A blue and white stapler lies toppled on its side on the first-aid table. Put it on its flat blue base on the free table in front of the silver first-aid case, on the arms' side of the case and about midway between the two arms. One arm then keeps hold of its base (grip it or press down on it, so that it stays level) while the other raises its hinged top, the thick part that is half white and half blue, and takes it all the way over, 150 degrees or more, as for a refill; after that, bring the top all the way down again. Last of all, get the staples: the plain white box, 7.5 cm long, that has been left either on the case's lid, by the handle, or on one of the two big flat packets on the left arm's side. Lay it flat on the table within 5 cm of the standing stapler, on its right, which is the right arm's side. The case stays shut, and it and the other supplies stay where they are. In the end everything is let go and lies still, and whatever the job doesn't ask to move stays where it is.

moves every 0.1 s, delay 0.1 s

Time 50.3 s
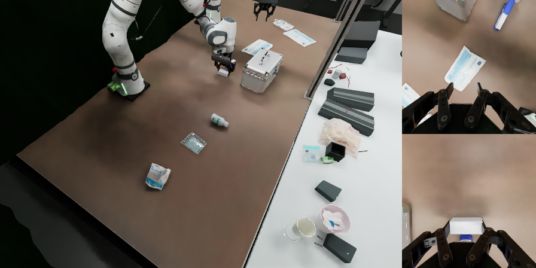C554 R538715534499600499413500549075e451572509 L604663615502600500401502517062e539545702

R497500499
R498499498
R499498499
R499498499
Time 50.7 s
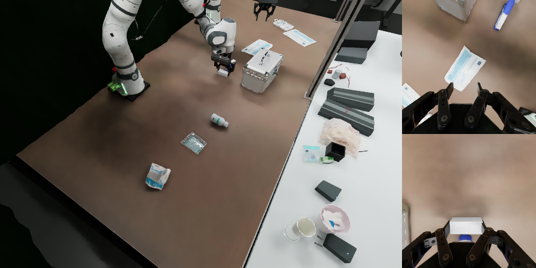C554 R537716534499600500413499549075e451572509 L604663615502600500401502517062e539545702

R499498499
R499498499
R498498499
R498498499500500500514
R498498500500500500512
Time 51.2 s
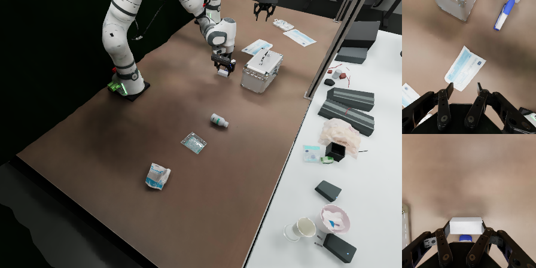C554 R537716534499600500413499549075e452572509 L604663615502600500401502517062e539545702

R499498500500499500512
R499498500500499500505
R500489501
R500480501
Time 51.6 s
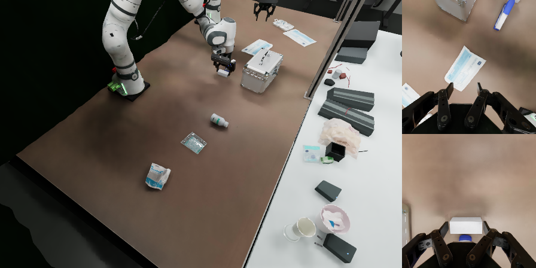C554 R537715534499600500413499549087e451572509 L604663615502600500401502517062e539545702

R499463500
R497449500
R495440499
R494436499
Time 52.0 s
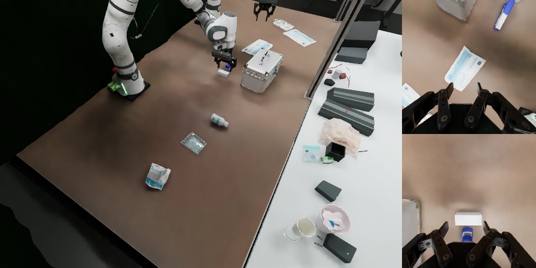C554 R539703534501600500413501549087e446567507 L604663615502600500401502517062e539545702

R493446499
R492459499
R492478500
R493492500
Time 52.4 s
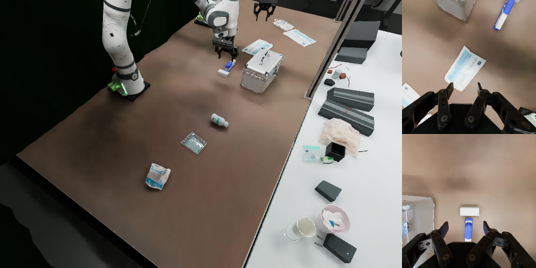C554 R538689534501600500413501549087e440560505 L604663615502600500401502517062e539545702

R495500501
R496503501
R497502501
R499501502
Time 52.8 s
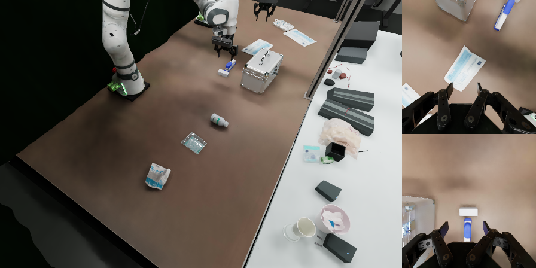C554 R537687533500600500413500549087e438559505 L604663615502600500401502517062e539545702

R501501502
R502500502
R503500502
R503500502
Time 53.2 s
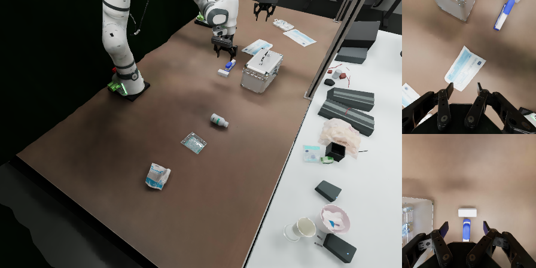C554 R536688533499600499413500549087e438559505 L604663615502600500401502517062e539545702

R504500502
R503501502
R503501502
R502502501
R501502501
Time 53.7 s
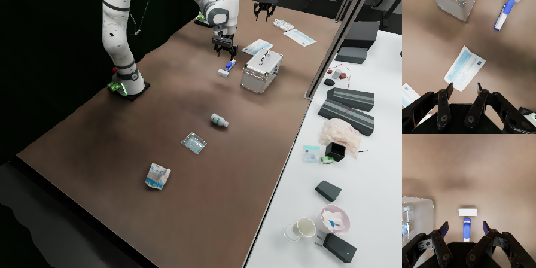C554 R537687534499600500413499549087e438559505 L604663615502600500401502517062e539545702

hold
hold
hold
hold
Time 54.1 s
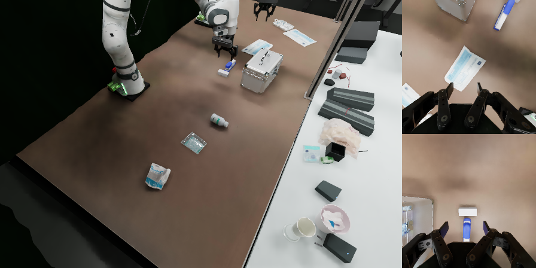C554 R537688534499600500413499549087e439560505 L604663615502600500401502517062e539545702

hold
hold
hold
hold
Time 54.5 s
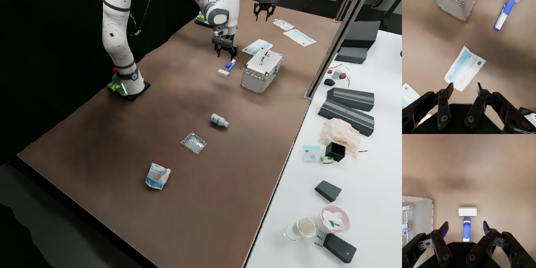C554 R537688534499600500413499549087e439560505 L604663615502600500401502517062e539545702

hold
hold
hold
hold
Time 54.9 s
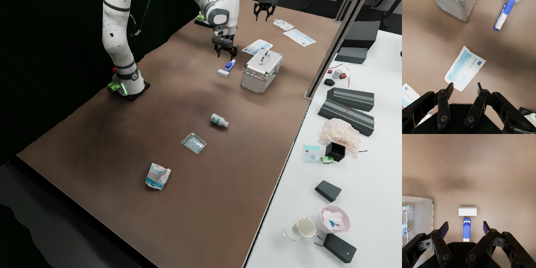C554 R537688534499600500413499549087e439560505 L604663615502600500401502517062e539545702

hold
hold
hold
hold
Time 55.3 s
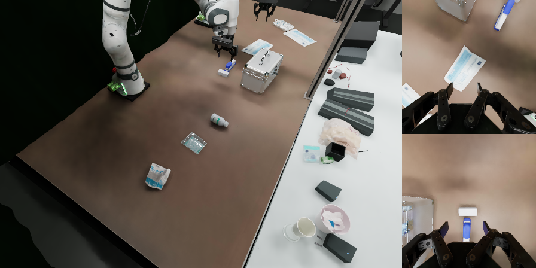C554 R537688534499600500413499549087e439560505 L604663615502600500401502517062e539545702

done
